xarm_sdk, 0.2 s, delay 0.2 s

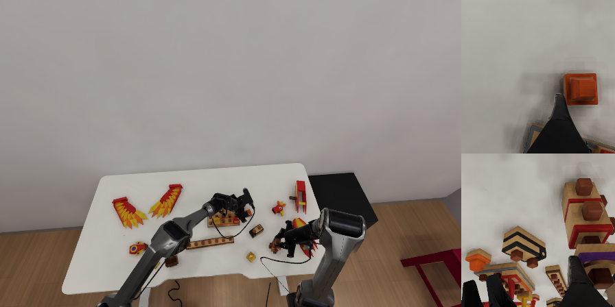R 227 -273 95, 11 52 -85, -98 20 0, 31. L 400 -152 53, 15 -48 -86, -96 -28 0, 48. Camera -61 -56 1073, 63 -4 -77, -8 -100 -1
right.set_servo_cartesian([226.8, -273.5, 95.0, -179.9, 31.9, -101.2])
right.set_gripper_position(260)
left.set_servo_cartesian([400.0, -152.2, 52.6, -179.7, -30.2, -73.8])
left.set_gripper_position(407)

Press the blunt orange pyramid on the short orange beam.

right.set_servo_cartesian([226.6, -271.5, 93.9, -179.7, 31.9, -101.3])
right.set_gripper_position(0)
left.set_servo_cartesian([403.3, -163.7, 27.5, -179.8, -29.8, -73.3])
left.set_gripper_position(409)
